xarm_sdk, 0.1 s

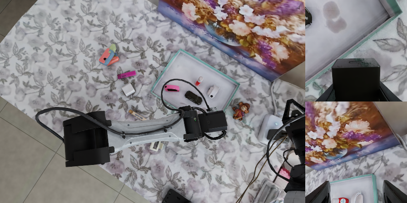R 443 -278 250, 83 37 -42, 1 -76 -65, 58. L 276 -71 72, 20 -13 -97, -62 -79 -2, 40. Camera 161 21 769, 16 11 -98, 53 -85 -1
right.set_servo_cartesian([442.7, -277.8, 249.5, -122.8, -39.5, -43.8])
right.set_gripper_position(501)
left.set_servo_cartesian([276.5, -70.5, 72.5, -178.9, -13.7, -38.3])
left.set_gripper_position(349)

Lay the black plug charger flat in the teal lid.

right.set_servo_cartesian([442.5, -277.6, 249.3, -122.9, -39.5, -43.8])
right.set_gripper_position(499)
left.set_servo_cartesian([305.6, -51.7, 91.9, -179.8, -14.9, -41.6])
left.set_gripper_position(0)
